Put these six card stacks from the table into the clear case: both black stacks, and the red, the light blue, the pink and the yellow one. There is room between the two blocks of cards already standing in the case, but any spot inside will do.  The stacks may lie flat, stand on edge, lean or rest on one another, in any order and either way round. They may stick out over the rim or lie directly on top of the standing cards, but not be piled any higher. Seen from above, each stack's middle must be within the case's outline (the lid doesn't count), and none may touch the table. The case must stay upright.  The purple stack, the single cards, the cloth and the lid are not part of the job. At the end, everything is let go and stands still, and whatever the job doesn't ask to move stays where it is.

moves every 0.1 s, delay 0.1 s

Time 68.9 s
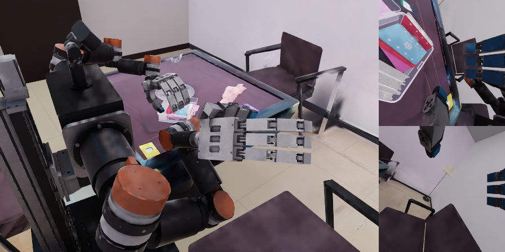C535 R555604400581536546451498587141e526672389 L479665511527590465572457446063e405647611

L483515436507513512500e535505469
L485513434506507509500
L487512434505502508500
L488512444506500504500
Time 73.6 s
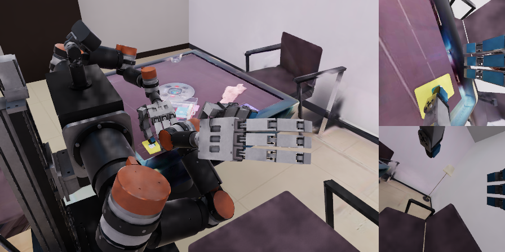C535 R555604400581536546451498587141e526672389 L474683482514598484572479434062e420650597

L500488500
L500493500
L500500500e499504500
Le499506500
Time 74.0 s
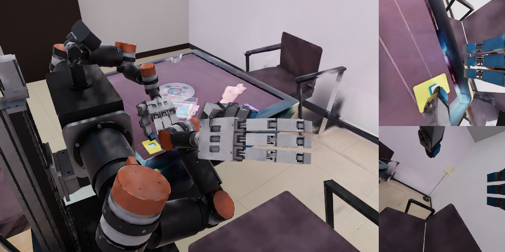C535 R555604400581536546451498587141e526672389 L474679482514598484572479434062e421647597

L500501500
L500500500
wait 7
L498501497500499500500
L497501494500497500500
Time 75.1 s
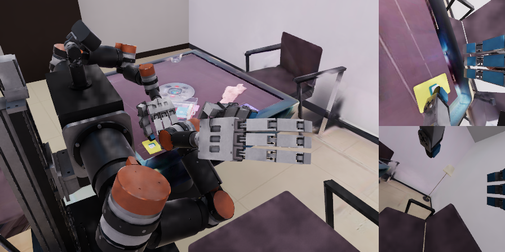C535 R555604400581536546451498587141e526672389 L473680482514598484572479434062e421649597

L494501488500495499500
L491501484499494499500
L490502482499493499500
L489502481500492499500
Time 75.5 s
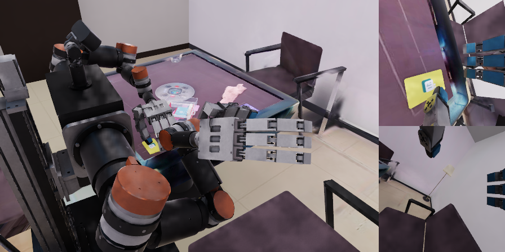C535 R555604400581536546451498587141e526672389 L471680476517597485578477441063e421648596

L490503484500494499500
L491504486500496499500
L494510491
L497515496499499500500
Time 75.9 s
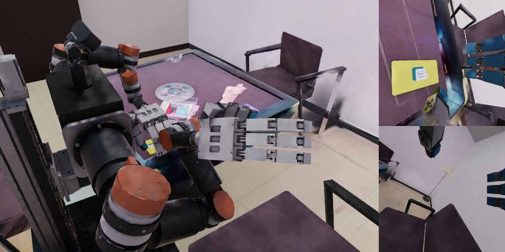C535 R555604400581536546451498587141e526672389 L468682469520597486582476448063e423650593

L499512499
L499507500
L500504500
hold
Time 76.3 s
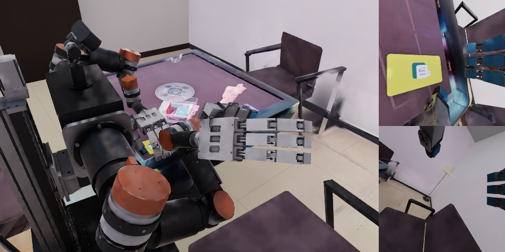C535 R555604400581536546451498587141e526672389 L467686469520597485583476449063e422655592

L505500501500499500500
L510500502501498500500
L515500504501497500500
L519500505500496500500e499505499
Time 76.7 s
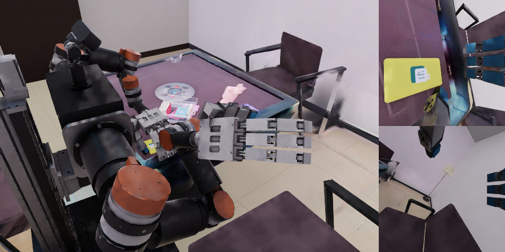C535 R555604400581536546451498587141e526672389 L471686470520597487584476451063e422654592

L520500508500496500500e497507500
L500500500500500500500
L500500500500500500500
L512502504
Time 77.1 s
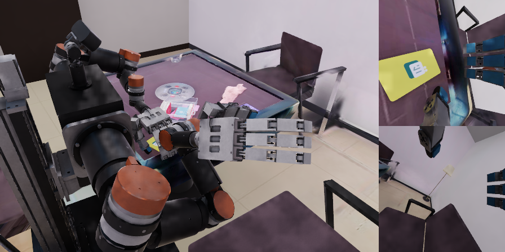C535 R555604400581536546451498587141e526672389 L473686471520597487585476452063e422655592

L504500501
hold
hold
L500501500
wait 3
L500499500
L499498500
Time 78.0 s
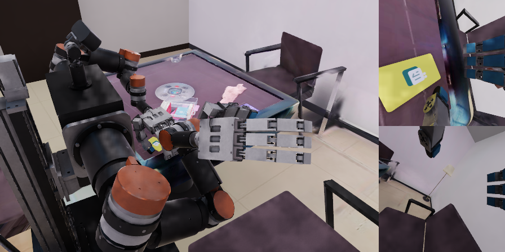C535 R555604400581536546451498587141e526672389 L475686472521597488585476453063e422655592

hold
hold
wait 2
L503499503498496499500
L505498505496493497500
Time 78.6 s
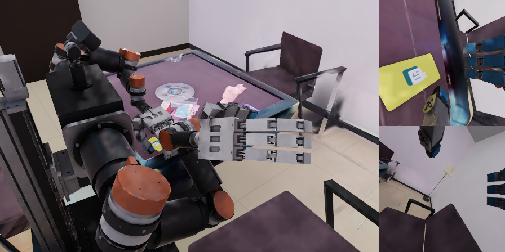C535 R555604400581536546451498587141e526672389 L476686472523597488586474456063e422656592

L506499504497495499500
L507500504
L511500507500498500500
L515500509500497500500
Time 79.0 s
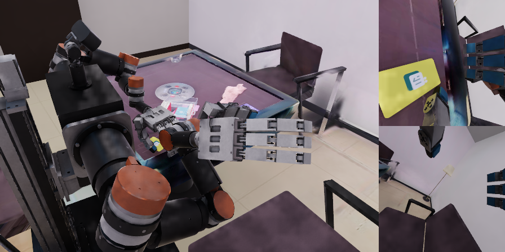C535 R555604400581536546451498587141e526672389 L479685474524596487588472461063e419660592

L514500511500497500500
L512500512
L511500513500497500500
L511500515500496500500
